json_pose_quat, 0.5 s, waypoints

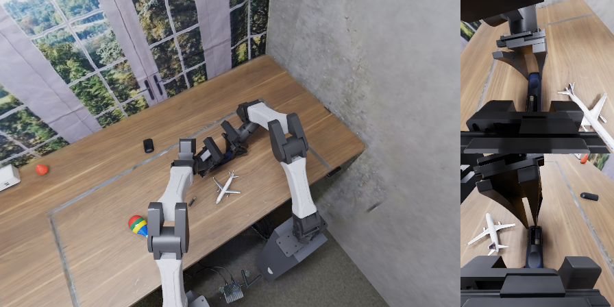R 422 -222 17, 2 76 -65, 100 -4 -2, 38. L 418 -113 35, 12 -73 -68, -98 2 -19, 21. Camera -48 97 991, 42 -28 -86, -56 -83 0
{"right": {"position": [0.422, -0.222, 0.017], "rotation": [0.297, -0.656, -0.627, -0.298], "gripper": 0.038}, "left": {"position": [0.418, -0.113, 0.035], "rotation": [0.218, 0.614, -0.680, 0.338], "gripper": 0.021}}

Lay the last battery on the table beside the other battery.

{"right": {"rotation": [0.298, -0.656, -0.627, -0.298], "gripper": 0.027}, "left": {"position": [0.430, -0.135, 0.040], "rotation": [0.211, 0.594, -0.682, 0.370]}}
